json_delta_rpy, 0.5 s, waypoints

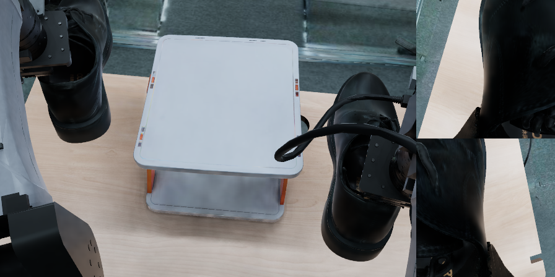R 181 -203 256, 30 -22 -93, -26 -96 15, 5. L 298 265 270, 33 19 -92, 30 -95 -9, 6. Camera -55 0 707, 52 6 -85, 11 -99 0

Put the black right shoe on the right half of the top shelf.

{"right": {"position": {"x": 8.6, "y": 8.9, "z": 22.8}, "rotation": {"roll": 1.1, "pitch": -3.0, "yaw": 2.6}, "grip": 0.00}, "left": {"position": {"x": -1.7, "y": -0.7, "z": 4.7}, "rotation": {"roll": 0.3, "pitch": -0.8, "yaw": 0.0}, "grip": 0.00}}
